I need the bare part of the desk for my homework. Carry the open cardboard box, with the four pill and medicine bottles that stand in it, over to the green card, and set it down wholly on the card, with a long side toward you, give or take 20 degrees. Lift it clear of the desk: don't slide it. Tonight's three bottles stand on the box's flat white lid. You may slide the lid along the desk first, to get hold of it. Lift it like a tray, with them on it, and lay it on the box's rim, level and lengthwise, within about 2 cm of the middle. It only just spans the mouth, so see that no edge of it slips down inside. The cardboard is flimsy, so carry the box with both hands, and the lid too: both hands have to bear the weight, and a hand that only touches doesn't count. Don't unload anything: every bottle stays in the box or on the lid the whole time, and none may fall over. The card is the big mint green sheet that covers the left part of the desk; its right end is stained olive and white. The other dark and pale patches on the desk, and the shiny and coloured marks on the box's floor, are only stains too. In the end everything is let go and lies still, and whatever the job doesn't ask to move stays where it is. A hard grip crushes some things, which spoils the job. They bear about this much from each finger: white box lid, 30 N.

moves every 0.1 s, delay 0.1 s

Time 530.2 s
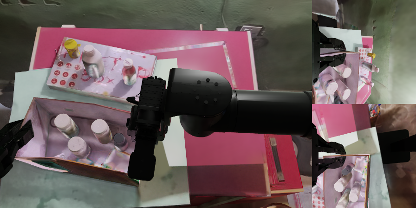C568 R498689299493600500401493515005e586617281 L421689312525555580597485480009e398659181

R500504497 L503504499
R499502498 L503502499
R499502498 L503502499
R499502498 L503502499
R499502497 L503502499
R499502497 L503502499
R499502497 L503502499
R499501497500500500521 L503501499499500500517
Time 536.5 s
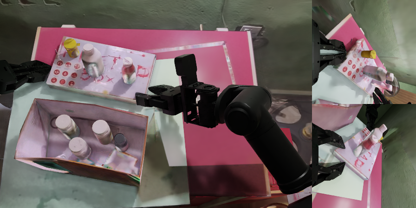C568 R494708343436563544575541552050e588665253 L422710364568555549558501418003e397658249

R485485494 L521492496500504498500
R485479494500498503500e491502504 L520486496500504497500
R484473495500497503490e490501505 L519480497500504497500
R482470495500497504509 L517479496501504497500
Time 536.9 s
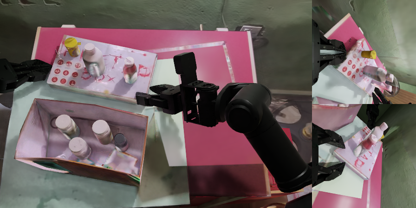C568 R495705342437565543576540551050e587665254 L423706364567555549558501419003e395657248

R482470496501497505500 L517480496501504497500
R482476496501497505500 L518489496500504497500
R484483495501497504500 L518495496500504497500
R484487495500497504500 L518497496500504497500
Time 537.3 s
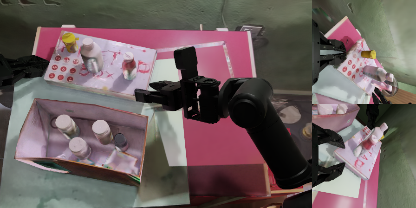C568 R495701342437565543576540551052e586664255 L423702364567555549558501419003e394656247

R484488494500497504500 L518497496500504497500
R484488495500498504500 L518497496500504497500
R484488494500498504500 L518496496501505497500
R484488494500497504500 L518496496501505497500
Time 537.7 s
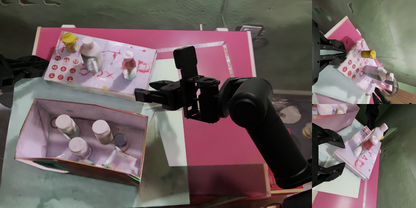C568 R495700343437565544576540551053e586664255 L423702364567555549558501419003e394656247

R484489494500497504500 L518497496500504497500
R484489494500497504500 L518497496500504497500
R484489494500497504500 L518497497500504497500
R484489494500497504500 L518497497500504497500
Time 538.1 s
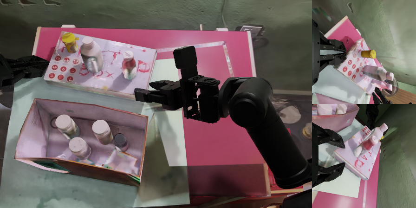C568 R495700343437565544576540551053e586664256 L423702364568555549558501419003e394656247

R485484494500497504500 L518492497500504497500
R485480494500497504500 L517487496500504497500
R486467495501497504507 L517473496501504497500
R486456495502497503500 L516462496502504497500
R487446494502498503500 L515453493502504498500
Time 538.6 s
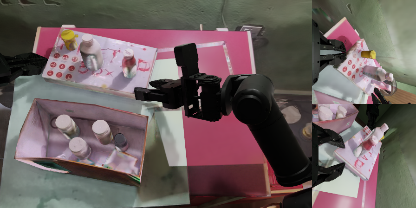C568 R495693342437565543576540551053e585663257 L423694364568555549558501419003e391653246

R487441491502498503500 L514450490502504498500
R488444485502497503500 L513452483502504498500
R488450480502497503500 L512458476501504497500
R488464471502497503500 L511472468500504498500
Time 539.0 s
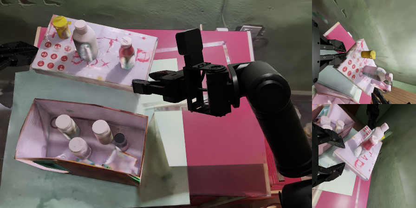C568 R494675337438565544576539551053e585660260 L423676359568553550558502419003e386649241

R489475465501497503500e510501494 L511483462500504498500
R490487458500497503500e512506487 L511494455499503498500
R491495454500497502500 L510500451499503498500
R491498452499497501500 L510503449499504498500e498509457
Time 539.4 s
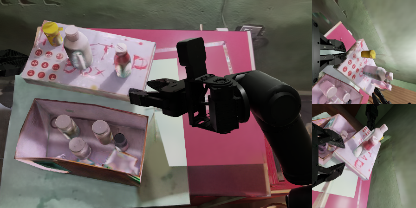C568 R493669326437563545576539552053e588661257 L421671347568553551559503419003e381647230

R491498452498497501500 L509503449498503498500e503512458
R492498453499497502500 L509502450498503498500
R492498453499497502500 L510500450499503498500
R492499453499497501500 L510501451499503498500
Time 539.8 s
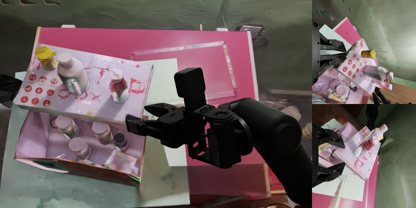C568 R492669307437564543575539553053e591666249 L420672327567554551559502419003e382651212

R492500453499497501500 L509502451499503498500
R493501455499497502500 L510504454499503498500
R493503458498498502500e511504481 L510505456499503498500
R493504466e511501485 L511505464499503498500
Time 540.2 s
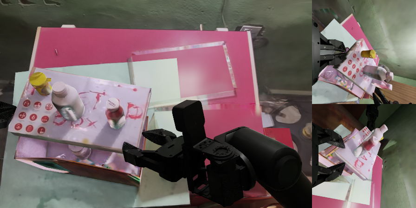C568 R490670292436564543575540553053e594669241 L418673311567554551560502420003e386654198

R494506470 L511506470499504498500
R495506479499497501500 L512506479500504498500
R495506485499497502500 L512507485500504498500
R495506491 L512506490500504498500
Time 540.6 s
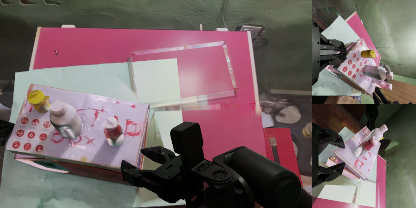C568 R490674285436565542575539554053e596670236 L418677304567554551560501420003e390656190

R495505493 L512506493500504497500
R495503495e504498498 L513506494499503497500
R495502496e505497499 L513505495499503498500
R496500496 L513502495500504498500
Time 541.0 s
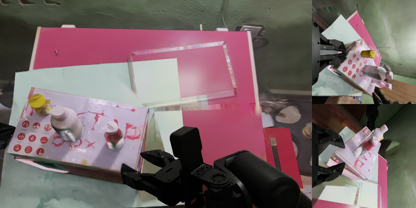C568 R490677284436564541574540554053e597670234 L418679304567554551560501420003e391656188

R496498496 L513500495500504498500
R496497496 L513500495499504497500
R495497496 L513500495499504497500
R495497496 L513500494499504498500
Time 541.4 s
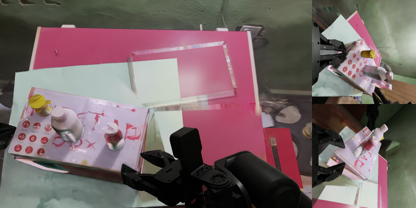C568 R490677284436564542574540554053e598670234 L418679304567554551560501420003e391656188

R495497496 L513499495499504498500
R495497496 L513499495499504498500
R495497496 L513499495500503498500
R495497496 L513499495500503498500
R495497496 L513499494499504497500
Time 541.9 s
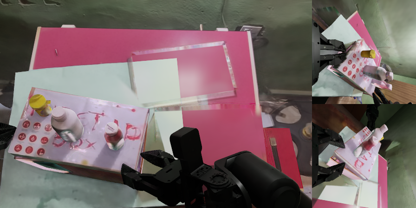C568 R490677284436564542574540554053e598670234 L418679304567554552560502420003e391656188

R495497496 L513499494499504497500
R495497496 L513499494499504498500
R495497496 L513499495500504498500
R497498497 L508499496500504498500
R499499498 L504499498499504498500
R502499499 L501499499499503498500
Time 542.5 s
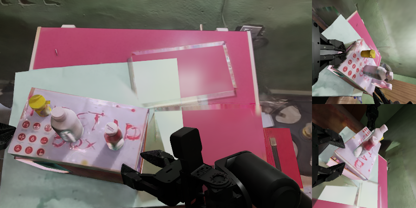C568 R490676284435564541574540554053e599669233 L418679303568554551559501419003e391656188

R504500500 L498498501
R509495499 L493494502
R513491499500500499514 L489490503
R518482497 L483480501
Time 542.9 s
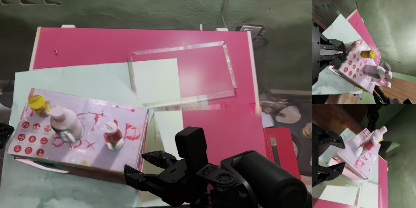C568 R492675283434564539573541555053e602667233 L415677304570553548557500418004e389655191

R521473496501501500496 L479473500
R520473497502501500490 L480472500
R517476498502501499490 L483475500
R510486500 L491486500
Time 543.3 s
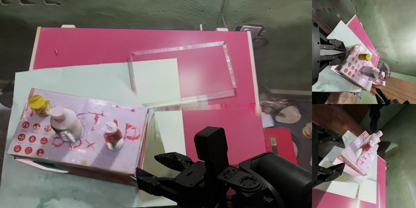C568 R499665280434564540573542554051e608662233 L407668303570553548557499418004e386652193

R504494503 L497495501
R501499502
hold
hold
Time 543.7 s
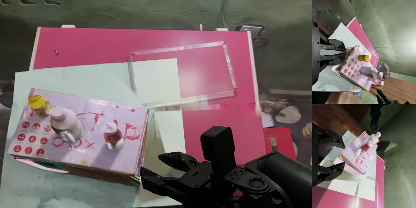C568 R500664280435564540573541554050e609660234 L406666304569553549558500418004e385651194

hold
hold
hold
hold
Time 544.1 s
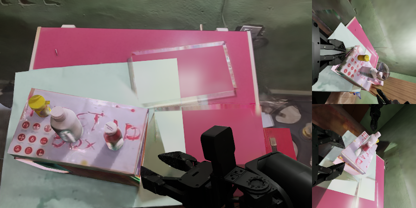C568 R500664281435564541573541554050e609660234 L407666304570553549557500418004e385651194

hold
hold
hold
hold
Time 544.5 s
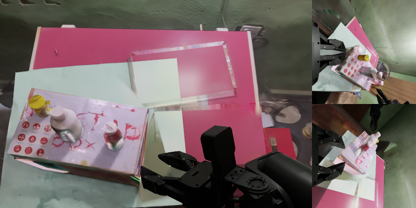C568 R500664281435564541573541554050e609660234 L407666304570553549557500418004e385651194

hold
hold
hold
hold
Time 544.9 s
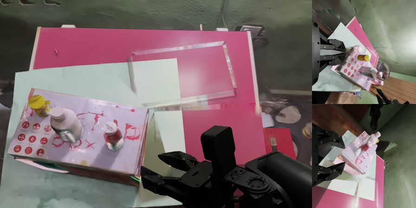C568 R500664281435564541574541554050e609660234 L407666304570553549557500418004e385651194

done
